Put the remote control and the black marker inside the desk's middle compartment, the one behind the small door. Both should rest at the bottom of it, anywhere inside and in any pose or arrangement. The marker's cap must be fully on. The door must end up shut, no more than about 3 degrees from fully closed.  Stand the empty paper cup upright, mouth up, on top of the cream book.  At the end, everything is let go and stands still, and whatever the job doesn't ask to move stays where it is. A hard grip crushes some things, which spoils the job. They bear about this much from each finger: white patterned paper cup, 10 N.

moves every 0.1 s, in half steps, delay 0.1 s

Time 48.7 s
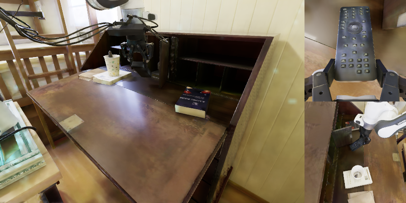C528 R488548411506599513595499468059e399423347

R516514574504518502490
R514514558504514502490
R520516563508516500490
R528516567510518498490
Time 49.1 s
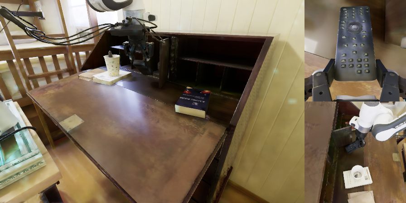C528 R488549421507599515593499463059e404425348

R534518577512522494490
R528516561508518496490
R528518565508518496490
R530518571510520496490
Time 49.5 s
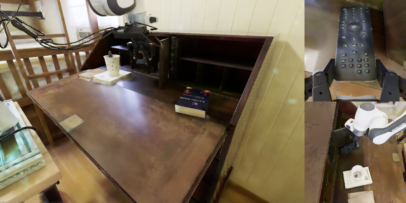C528 R491550431510598519590499455059e410429349

R536518581512522494490
R528516563508518496490
R530520565510518496490
R536524569512520494490
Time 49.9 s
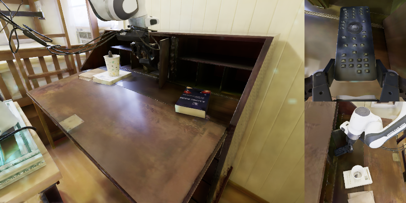C528 R495551442515596523586500448059e415432353

R540524569514520492490
R544538573520522485490
R548548571525524481490
R537542549520520485490
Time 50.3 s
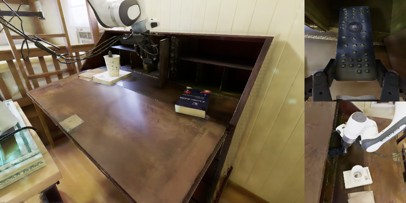C528 R500553453523593530581499441059e419437359

R537552539522518483490
R543556535525520477490
R549560533527520475490
R535550527521516481490
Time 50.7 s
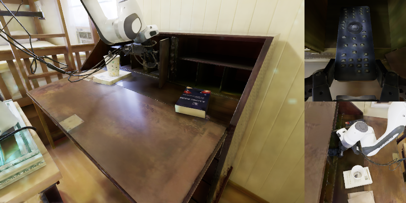C528 R506560460536585538575499433059e422442368

R535552535523514481490
R543544543521514481490
R549540545518512483490
R543536541514510488490
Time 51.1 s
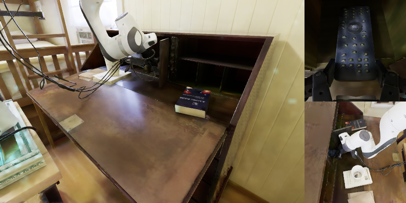C528 R510566465547576545570500428059e420450384

R541532537510508492490
R541526525506506496490
R539520517504506498490
R534516513504506498490
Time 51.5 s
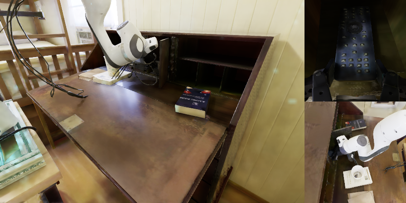C528 R515569471551572547568500427059e419457393

R528516507502506500490
R524520503
R522522503
R520524503500506502490
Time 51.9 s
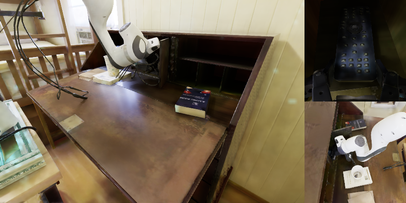C528 R518570474552570548568499427059e420460394

R520526503500506504490
R516524502500506504490
R512522500500506504490
R508520496498506504490
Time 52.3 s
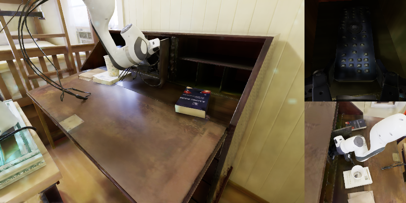C528 R520570475553570548568499426059e421462395

R506518494498506506490
R504518492498506506490
R504518492498504506514
R504514492498504504508
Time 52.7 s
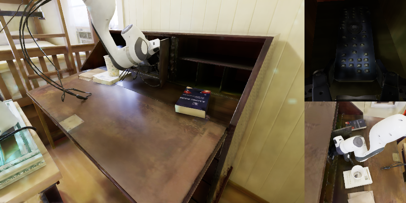C528 R520571476553570548567499426059e421463395

R504510494500502502508
R502508494
R500506496
R498506498
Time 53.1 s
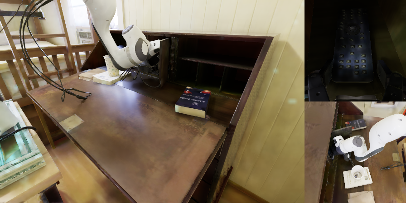C528 R521572475553571547566500425067e422464394

hold
hold
hold
hold
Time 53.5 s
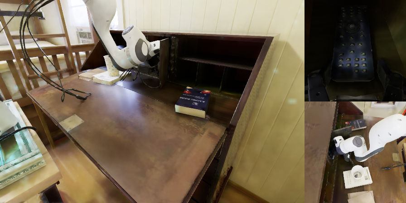C528 R521573474553571547566500425067e422464394

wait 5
R479490481498500502500
R459482459
R457480459
R450468443494506508500
R448456434492514512500
R452444425489526518500
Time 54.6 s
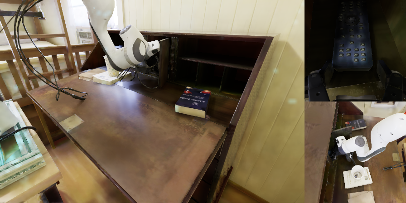C528 R517572471552572546566501425067e420460393

R454438417485534522500
R457434415481542527500
R457432417481544529500
R448432428485546530500
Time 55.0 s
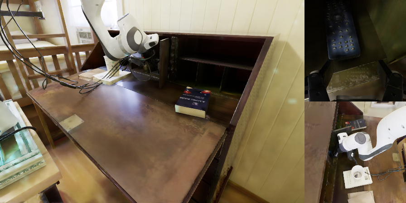C528 R515566462551579533553501415067e415449389

R440436436487546530500
R424438448491546532496
R415440459495546532500
R405440471497548532493
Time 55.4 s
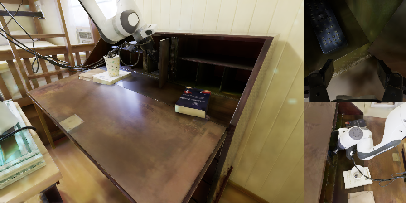C528 R511557456545587517532502405064e408439384

R399438475499548532500
R397438479501548532494
R397438479501548532500
R399438477501548532494
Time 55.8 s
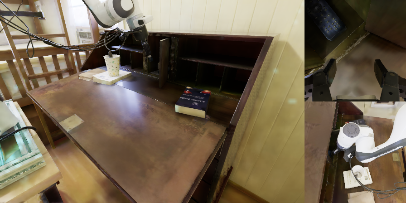C528 R499548455534594507509505400057e401433380

R401438479501548532500
R403438481501548530493
R408436485501548530500
R410438489501548530494
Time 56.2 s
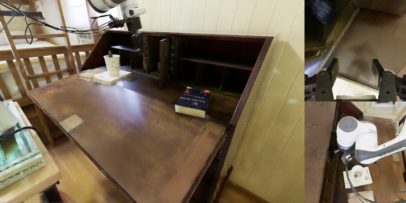C528 R486540454520598501485505401051e395428376

R412442491503548530500
R412452497505548530500
R410462499509548528500
R410478505511548528500
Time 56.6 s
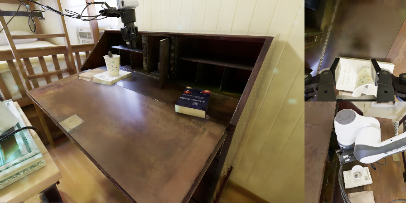C528 R475533454508600500465503407046e392425373

R408490507515548528500
R404500507517546526500
R402504505517546526500
R408502503517544524500
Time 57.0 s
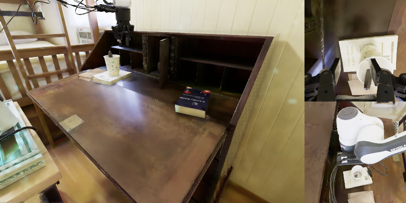C528 R462531458493599508442503419046e389424371

R418500502517542520500
R432500500514536516500
R452498493510526510500
R460498493510522508500
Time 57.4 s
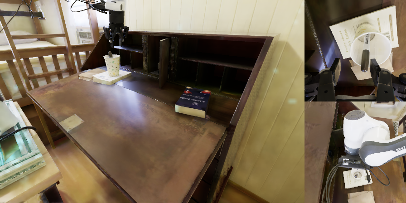C528 R452532460485597517428501430046e387422368

R464498495508522506500
R466498495508520506500
R466498495508518506500
R468498495508518506500
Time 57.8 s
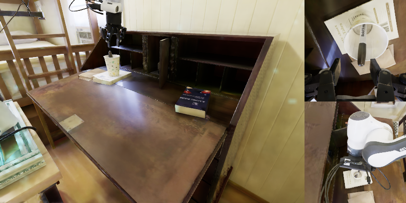C528 R448533461482596522423500436046e385421366

R470498495506518504500
R472498495506516504500
R474498495506514504500
R480496493504512502500
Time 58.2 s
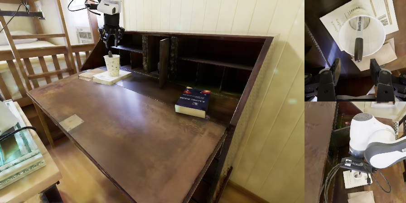C528 R445533462481595525420500440046e384421365

R486496490502510500500
R490496490502508500500
R490496490502506500500
R492496490502506500500
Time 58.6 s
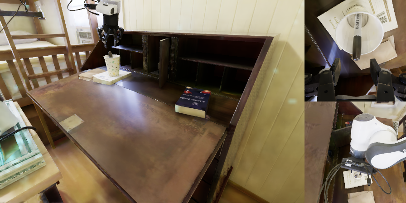C528 R444533462481595526419499442046e384420365

R492496490502506500500
R492496492
R494496494
R496498496
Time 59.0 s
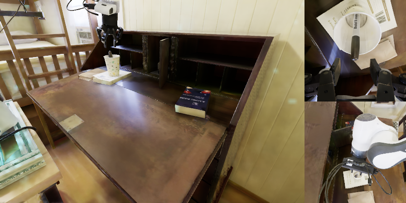C528 R443533461481594527417499443046e383420364

hold
hold
R504502502
R504502502
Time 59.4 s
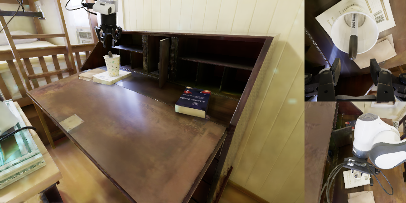C528 R442532461481594527417500444046e382419362

R504502502
R504502502
R504502502
hold
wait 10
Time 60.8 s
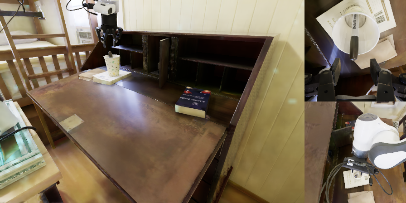C528 R443533461481594527417500444046e382420363

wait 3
R494518504
R490536508
R488550512500502500500
R488558514
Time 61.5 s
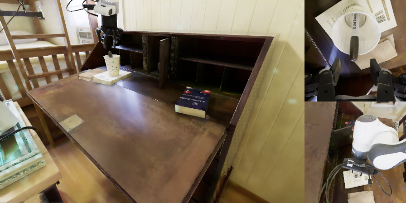C528 R442534461481594527417499444046e383420364

R488552512
R490542508
R492524504
R492512502
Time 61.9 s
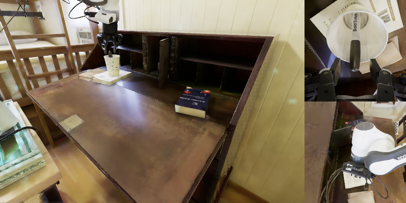C528 R442542464481595527417499445046e385422368

R494504500
R492500500
R492500500502500498460
R492500500502500498460
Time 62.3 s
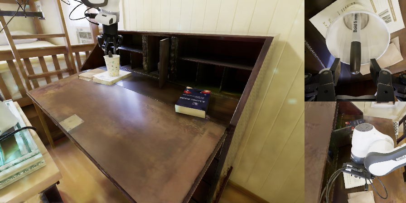C528 R442543464481595527416499445045e386422369

R494500498502500498460
R494500494502500500466
R498498492502500500476
R498498492500500500481
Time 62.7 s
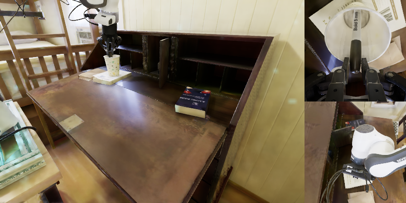C528 R441543465482594527417500445019e385422369

R498498494500500500481
R498498496500500500481
R500498496
hold
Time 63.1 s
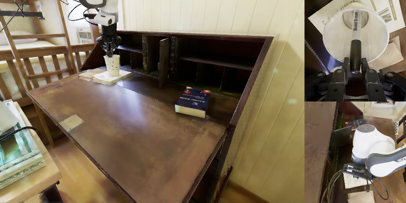C528 R441543464482594528417500445019e385422368

hold
hold
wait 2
R500480502
R500462502
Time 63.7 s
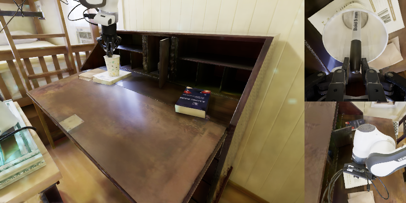C528 R441543463482594528416500445019e385422368

R500434502
R498410500
R498390496
R500378494494502502490
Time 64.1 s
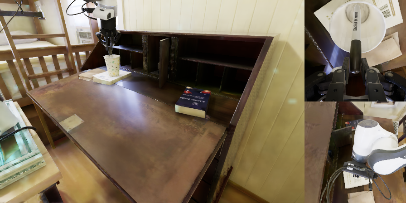C528 R441534464482594530417502444019e382420364

R502374492494502502490
R502374492494502502490
R504414492492502502490
R504454492492504502490
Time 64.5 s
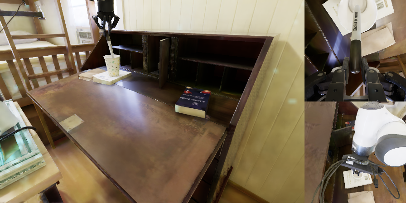C528 R440516465482593531417503444018e378418358

R506488494490504502490
R506504494490502502490
R506506496490502502490
R506506496492502502490
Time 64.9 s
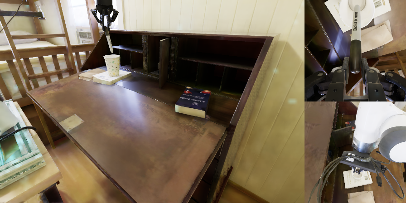C528 R440511464482593531417503444018e377417356

R508504500494502502490
R508504504
R508502504
R504502504
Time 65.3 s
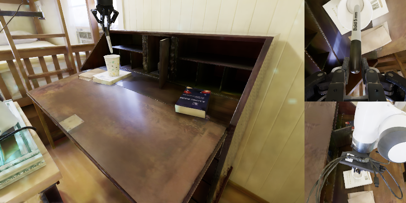C528 R440512463482594528417500445018e377418356

R502500502
hold
hold
hold
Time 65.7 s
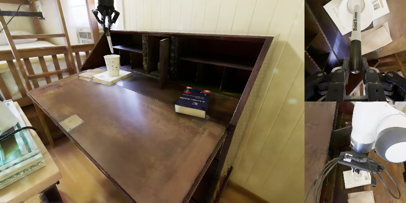C528 R441512464482594528417500445018e378418358

hold
R496498498
R496498498
hold
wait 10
